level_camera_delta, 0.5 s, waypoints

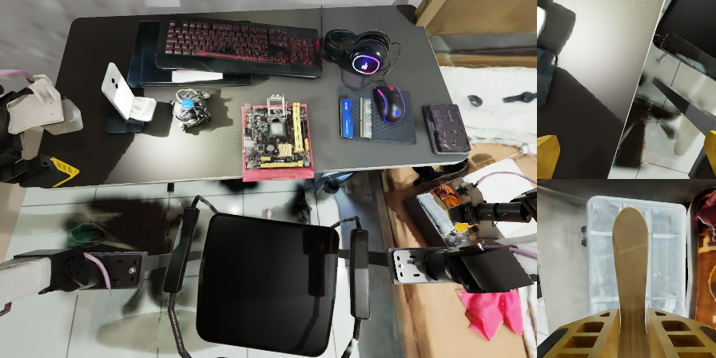R 667 763 111, -30 94 16, 91 24 34, 17. L -364 360 166, 23 97 8, 39 -1 -92, 94. Camera 547, 1 96 29, 100 -1 0

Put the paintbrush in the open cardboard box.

R506521506504501500495 L500500500500500500501
